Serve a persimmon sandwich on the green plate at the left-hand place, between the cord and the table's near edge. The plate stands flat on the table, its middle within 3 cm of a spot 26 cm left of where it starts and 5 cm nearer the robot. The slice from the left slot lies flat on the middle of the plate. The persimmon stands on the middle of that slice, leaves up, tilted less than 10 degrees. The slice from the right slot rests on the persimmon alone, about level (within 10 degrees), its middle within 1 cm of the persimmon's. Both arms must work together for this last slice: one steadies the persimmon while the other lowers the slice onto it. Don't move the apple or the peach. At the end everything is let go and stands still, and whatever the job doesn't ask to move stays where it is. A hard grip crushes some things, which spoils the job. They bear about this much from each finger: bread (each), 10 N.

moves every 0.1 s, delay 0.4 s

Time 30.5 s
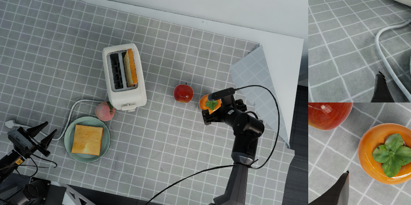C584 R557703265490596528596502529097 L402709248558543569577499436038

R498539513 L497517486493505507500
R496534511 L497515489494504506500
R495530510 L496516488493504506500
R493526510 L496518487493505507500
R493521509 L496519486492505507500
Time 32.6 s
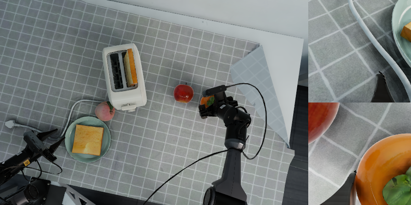C584 R557722271490596527596502529084 L406721240558561554568500427038

R506475500 L501504494
R507479499 L501504495
R509481498 L501504495
R510483497 L501503496
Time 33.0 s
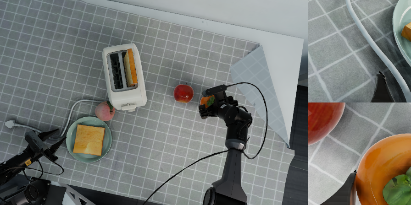C584 R556719270489596527595503530084 L407722240558561555568500427038

R510483497 L501502497
R510483498 L501501498
R510483498 L500501500
R509486498
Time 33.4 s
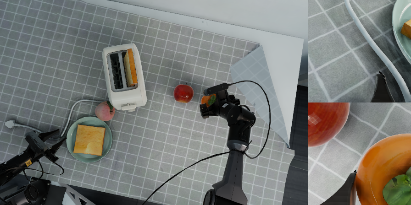C584 R556714271488596527595503531084 L407722240558561554568500427038

R509488498
R508491498
R508491498
R508492498
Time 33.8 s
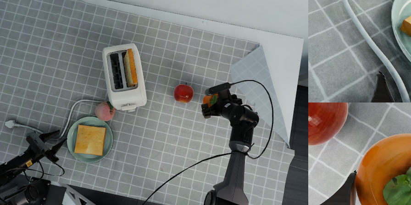C584 R557712271488596527595503531084 L407723239557562553568499427038

R508492498
R506493499
R504495499
R501498500
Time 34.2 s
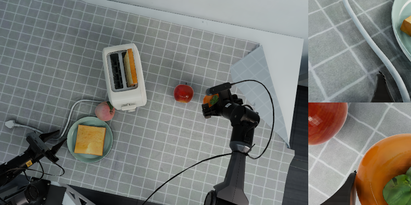C584 R557711271488596527595503531084 L407723239557562553568500427038

hold
hold
hold
R491496493 L498499500
